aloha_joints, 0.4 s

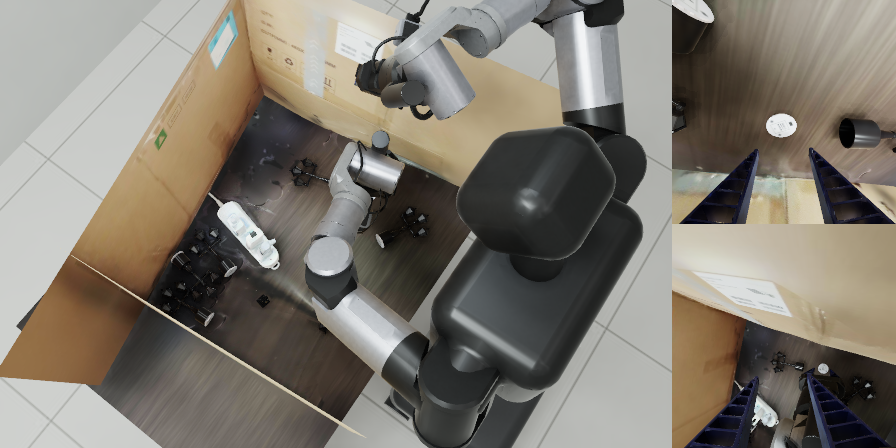R joints -119 -69 76 -119 -91 96 55, 398 -182 397, 46 -27 -85, -85 -43 -32, 53. L joints -82 10 -82 -66 72 61 -100, 354 -132 46, 7 -16 -98, 93 37 0, 53. Camera 130 318 1344, 17 -24 -96, -81 -59 0
[-1.430, 0.175, -1.433, -1.152, 1.260, 1.062, -1.743, 0.51, -2.077, -1.212, 1.324, -2.071, -1.586, 1.673, 0.952, 0.51]

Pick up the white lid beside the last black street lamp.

[-1.371, 0.149, -1.460, -1.091, 1.231, 0.989, -1.719, 0.52, -2.077, -1.212, 1.324, -2.071, -1.586, 1.673, 0.952, 0.51]
